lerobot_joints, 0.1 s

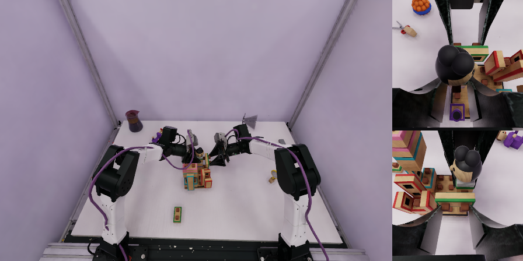R joints 16 117 79 -19 -68 -56, 383 -42 108, -7 95 -30, 100 8 1, 45. L joints -21 114 72 3 58 36, 396 15 100, 7 -95 -32, -100 -7 -1, 31. Camera -126 16 825, 70 2 -71, 2 -100 -1
{"right_j1.pos": 15.9, "right_j2.pos": 116.5, "right_j3.pos": 78.8, "right_j4.pos": -18.6, "right_j5.pos": -67.6, "right_j6.pos": -55.8, "right_grip.pos": 52, "left_j1.pos": -21.3, "left_j2.pos": 114.4, "left_j3.pos": 72.0, "left_j4.pos": 3.5, "left_j5.pos": 57.8, "left_j6.pos": 35.7, "left_grip.pos": 36}

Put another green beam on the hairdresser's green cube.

{"right_j1.pos": 16.0, "right_j2.pos": 116.5, "right_j3.pos": 78.2, "right_j4.pos": -18.0, "right_j5.pos": -66.3, "right_j6.pos": -54.9, "right_grip.pos": 0, "left_j1.pos": -21.2, "left_j2.pos": 114.8, "left_j3.pos": 70.9, "left_j4.pos": 3.2, "left_j5.pos": 56.9, "left_j6.pos": 35.3, "left_grip.pos": 0}
